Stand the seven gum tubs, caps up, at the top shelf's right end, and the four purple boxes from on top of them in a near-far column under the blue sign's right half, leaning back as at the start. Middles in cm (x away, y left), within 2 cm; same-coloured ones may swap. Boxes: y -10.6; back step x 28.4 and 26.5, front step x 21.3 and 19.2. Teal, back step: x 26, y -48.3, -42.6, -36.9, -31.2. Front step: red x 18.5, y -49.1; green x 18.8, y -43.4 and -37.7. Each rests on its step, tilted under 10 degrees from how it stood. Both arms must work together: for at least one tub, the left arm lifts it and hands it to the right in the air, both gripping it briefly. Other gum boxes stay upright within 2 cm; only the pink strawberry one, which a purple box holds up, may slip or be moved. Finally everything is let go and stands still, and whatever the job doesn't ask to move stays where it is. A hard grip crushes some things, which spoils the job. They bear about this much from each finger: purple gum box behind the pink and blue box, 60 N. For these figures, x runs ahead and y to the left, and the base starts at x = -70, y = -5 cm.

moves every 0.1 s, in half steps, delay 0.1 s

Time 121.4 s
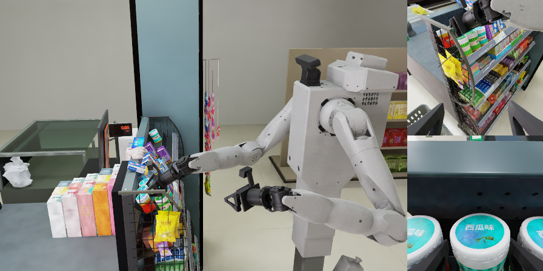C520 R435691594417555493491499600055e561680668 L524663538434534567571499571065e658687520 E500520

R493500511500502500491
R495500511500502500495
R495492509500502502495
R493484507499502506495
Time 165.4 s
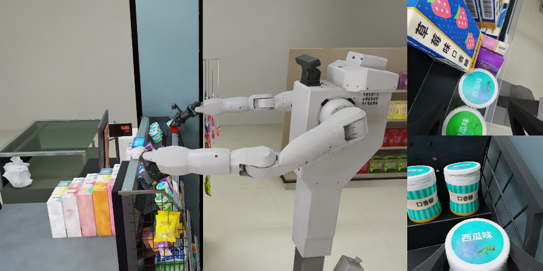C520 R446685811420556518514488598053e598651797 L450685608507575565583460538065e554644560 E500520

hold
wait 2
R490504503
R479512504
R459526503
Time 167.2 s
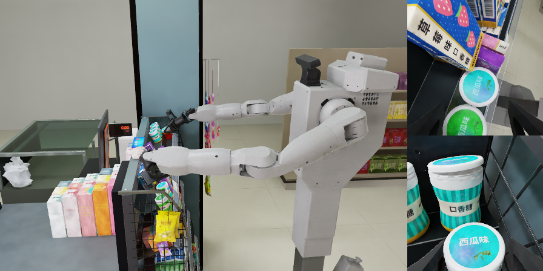C520 R437695813419555519515489598062e588659789 L450685608506575566583460538065e554644560 E500520

hold
R506492499
R514482502
R530468502
R540450503
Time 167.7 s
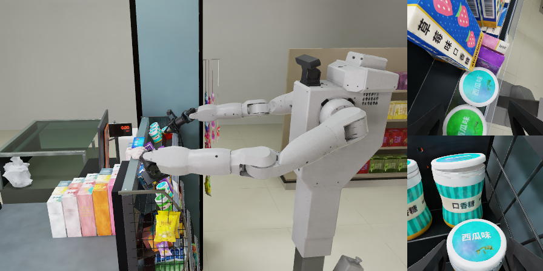C520 R438694812419556519515489598062e590658790 L450685608506575566583460538065e554644560 E500520

R531450496498504496500
R515456492497508492500
R497454477491512487500
R484446466486516486500
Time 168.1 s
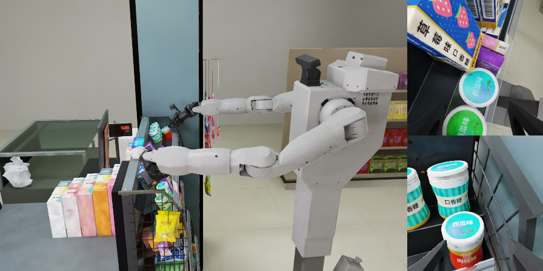C520 R445686814423560523521489597062e594654794 L450685608506575565583460538065e554644560 E500520

R463442470484518486460
R449448474483516488460
R426462491485516488461e393478437
R406472495485514488482e370458421
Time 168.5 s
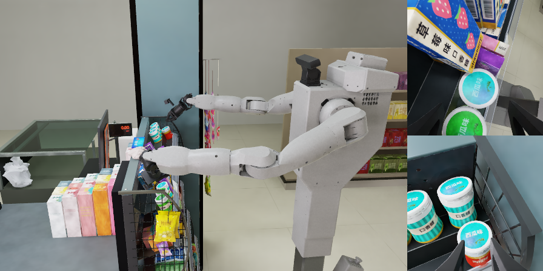C520 R439678811432569526531495595017e583654787 L450685608506575565583460538065e554644560 E500520

R395472502487514486500e356438407
R382466506487516486505e336416384
R382474506489514489500e339408379
R387484505489512491500e338400366
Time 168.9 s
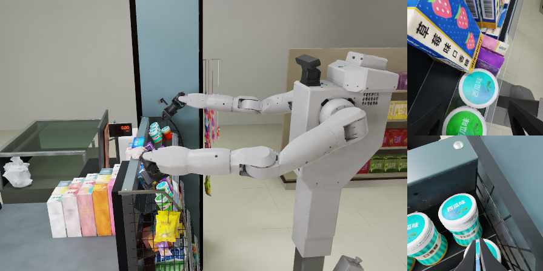C520 R432678812437573526535497594004e572652781 L450685608506575565583460538065e554644560 E500520

R401492505493510493500e358404375
R415496502495508493500e373410383
R434488500496506498500e400424406
R452480498e428438429
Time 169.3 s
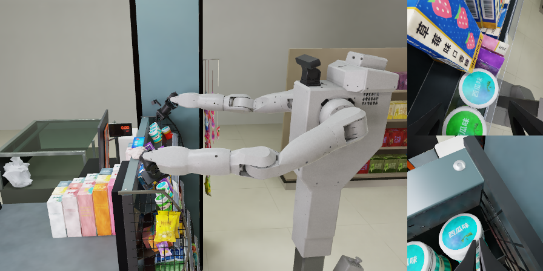C520 R422681813440576525538499592004e559646770 L450685608506575565583460538065e554644560 E500520

R465478490e453456452
R474482479e477478473
R486490480
R498498496
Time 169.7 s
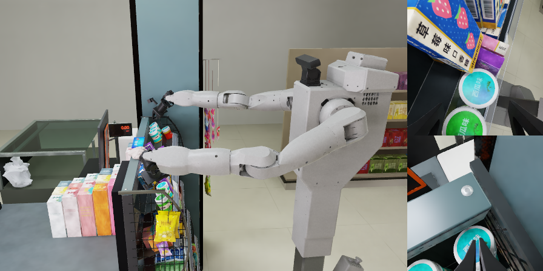C520 R416678813441576526540500592004e550638762 L450685608506575565583460538065e554644560 E500520

hold
hold
hold
hold
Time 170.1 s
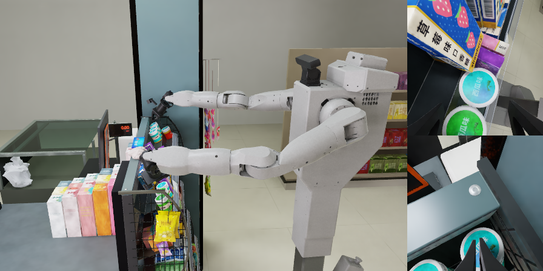C520 R416679812441576525539500592004e550639761 L450685608506575566583460538065e554644560 E500520

hold
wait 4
R502504502500502500500
R504508504500506498500
R505516507500508498500
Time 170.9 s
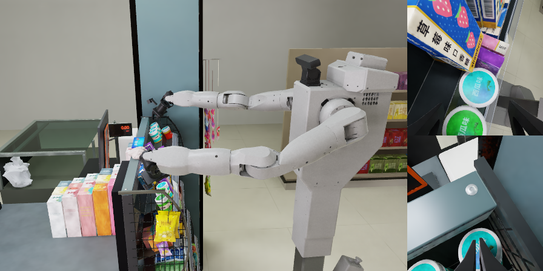C520 R416679813441577526540500591004e550639761 L450685608506575566583460538065e554644560 E500520

R505518505500508500500
R503520494
R505520493
R503512494
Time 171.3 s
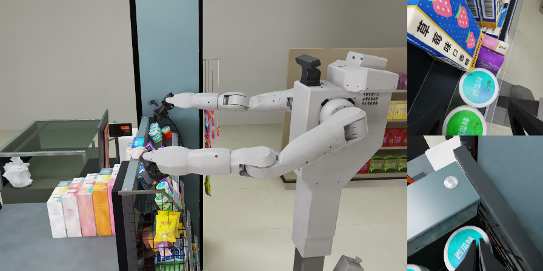C520 R418682815443577530545499589004e550641761 L450685608506575566583460538065e554644560 E500520

R506512497
R506508501
R506508501
R498496498
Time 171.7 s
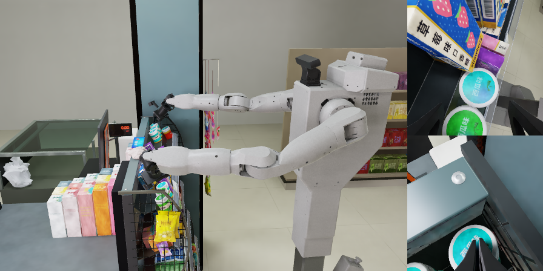C520 R418683814442576529544500590004e552642762 L450685608506575566583460538065e554644560 E500520

R495488495
R497478492502498500500
R500470486504496502500
R516468482507490507500e555510567
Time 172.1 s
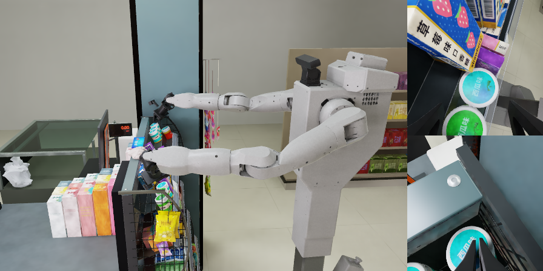C520 R418681813442576529544499590004e553642764 L450685608506575566583460538065e554644560 E500520

R539474493511488507500e580516590
R554480506515488510540e595514600
R555484509517486510540e592508590
R541502507517486510540
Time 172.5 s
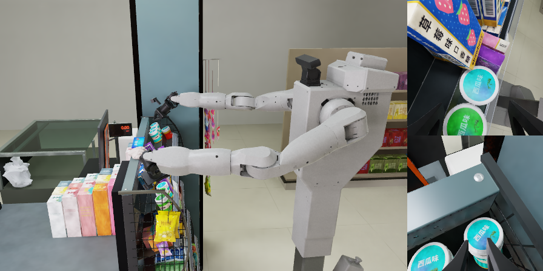C520 R422675809435570528537496593028e563645776 L450685607506575566583460538065e554644559 E500520

R524518505515486510524
R512528499513486508512
R507530491513486508500
R505526495513488510500
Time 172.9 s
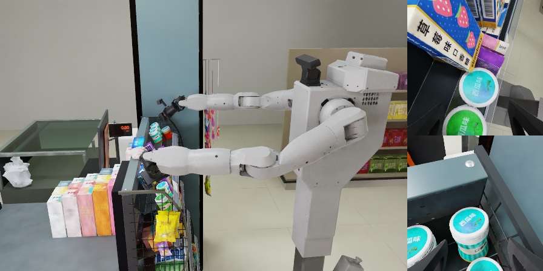C520 R427678811427562529529489595061e574646785 L450685608506575566583460538065e554644560 E500520

R504526496511488509500
R504526504508494503500
R499524506
R496512502
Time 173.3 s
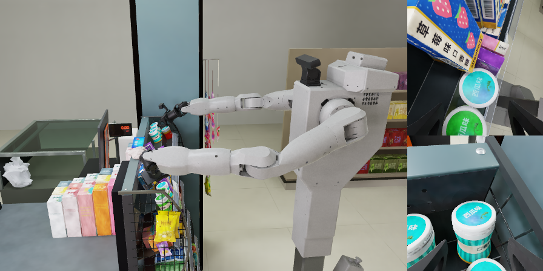C520 R428684811423557528523484596061e578648787 L450685608506575565583460538065e554644560 E500520

R496502498
R495498491
R495498491
R495496493
R495496493
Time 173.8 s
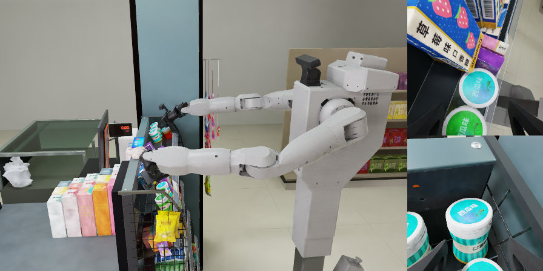C520 R428685812423557529524484596061e578648786 L450685608506575565583460538065e554644560 E500520

R497498494
hold
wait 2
R492504501500498502500
R484510502
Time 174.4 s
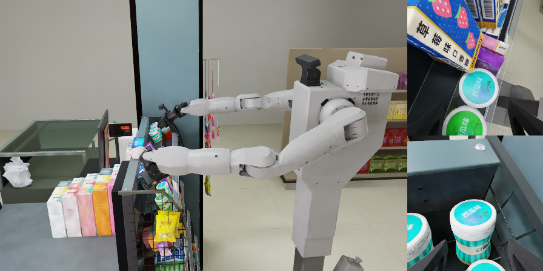C520 R427685811423557528523484596061e577648786 L450685608506575565583460538065e554644560 E500520

R473518503500496502500
R468520498
R468518500
R470514500
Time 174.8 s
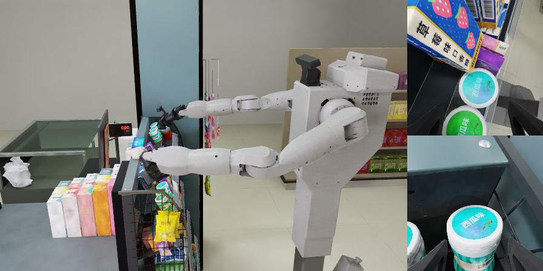C520 R422689812422556527521484596061e572649782 L450685608506575565583460538065e554644560 E500520

R473510503
R477506503
R490500499496496500500
R499494494496492500500
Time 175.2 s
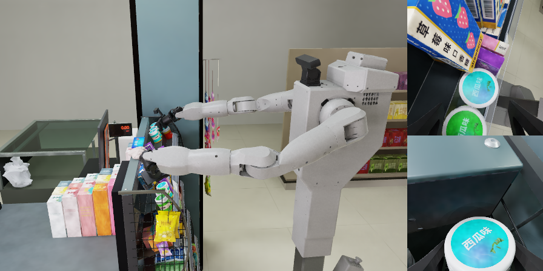C520 R418692813421556526521485597061e567650776 L450685608506575565583460538065e554644560 E500520

R506492497496492500500
R510492499496492500500
R510492501496492500500
R510492501496492500500
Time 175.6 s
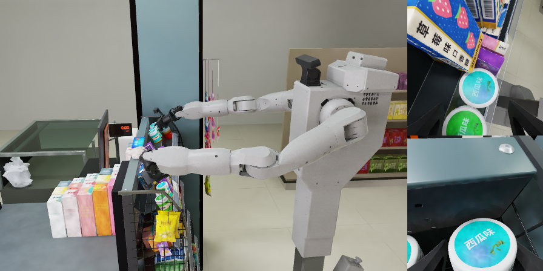C520 R418691810420557519514488598061e567649777 L450685608506575565583460538065e554644560 E500520

R510496499496492500500
R510494497496492500500
R514490502
R518486504
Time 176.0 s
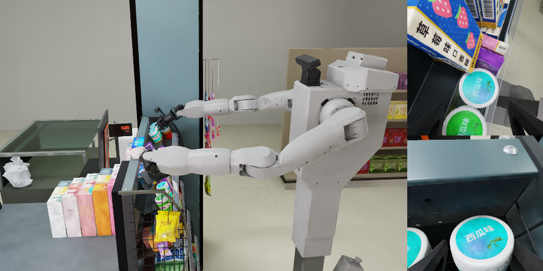C520 R419690809419557513509490599061e569649779 L450685608506575565583460538065e554644560 E500520

R523482507
R527478507
R535472508
R539466507
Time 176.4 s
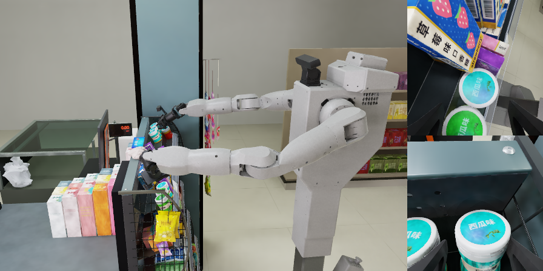C520 R423687808419557512508491599061e574647784 L450685608506575565583460538065e554644560 E500520

R536470506
R532476506
R520486504
R510496503
